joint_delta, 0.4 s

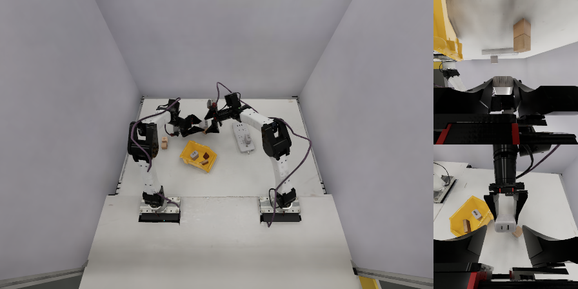R joints 27 128 100 -14 -60 -36, 412 72 150, -10 94 -32, 99 11 0, 90. L joints -8 116 83 -40 44 -106, 412 107 133, 10 -71 -69, 99 11 4, 48. Camera -184 18 974, 49 0 -87, 0 -100 0

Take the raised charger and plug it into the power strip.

R507488500517511506499 L500500500500499500457
